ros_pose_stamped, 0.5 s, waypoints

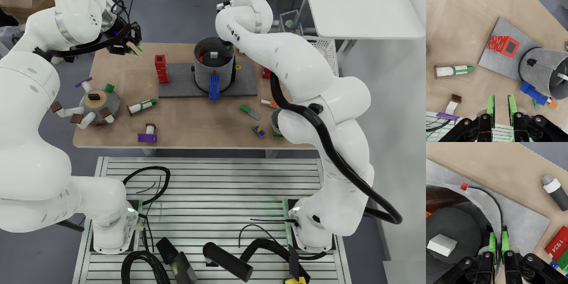R 658 -65 179, 22 14 -97, 53 -85 0, 5. L 504 287 302, 22 -29 -93, 51 -78 36, 18. Camera -192 25 1009, 43 -2 -91, 0 -100 2
right_pose: {position: {x: 0.6579, y: -0.0647, z: 0.1793}, orientation: {x: -0.953, y: -0.273, z: -0.126, w: 0.037}}
right_gripper: {position: 0.0052}
left_pose: {position: {x: 0.5036, y: 0.2869, z: 0.3016}, orientation: {x: 0.941, y: 0.281, z: 0.068, w: 0.174}}
left_gripper: {position: 0.0178}

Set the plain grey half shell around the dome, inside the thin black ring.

right_pose: {position: {x: 0.6566, y: -0.0654, z: 0.1685}, orientation: {x: -0.953, y: -0.273, z: -0.126, w: 0.037}}
right_gripper: {position: 0.0000}
left_pose: {position: {x: 0.5034, y: 0.2870, z: 0.3017}, orientation: {x: 0.941, y: 0.281, z: 0.069, w: 0.174}}
left_gripper: {position: 0.0177}
